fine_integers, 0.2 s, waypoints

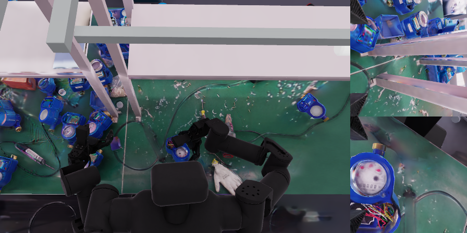R 280 -49 91, -31 28 -91, 87 47 -15, 108. L 374 336 242, 79 -21 -58, -25 -97 0, 108. Camera 25 15 1392, 33 -2 -95, -1 -100 2
28011,-4860,9138,-14216,-23122,-1133,10800,37421,33565,24168,26723,-3427,13708,10800

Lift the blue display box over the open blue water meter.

28208,-5111,9980,-14362,-23253,-869,10754,36906,33300,23055,27060,-2904,13621,9350
